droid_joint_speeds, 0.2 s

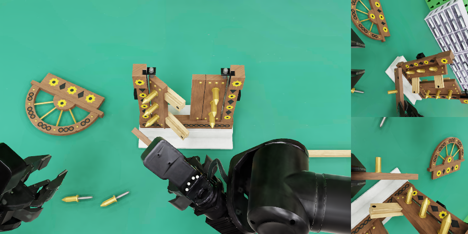R joints -58 -25 89 -103 -74 41 -46, 462 56 87, 64 33 -69, 69 -64 33, 12. L joints -108 95 -140 -132 57 15 7, 411 266 185, 71 -42 -57, -62 -76 -22, 32. Camera 140 55 832, 50 0 -86, 1 -100 0

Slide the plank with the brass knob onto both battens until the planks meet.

[0.13, -0.42, 0.05, -0.46, 0.18, -0.30, 0.05, 1.00, 0.04, -0.18, -0.12, 0.05, 0.32, -0.26, 0.31, 0.56]
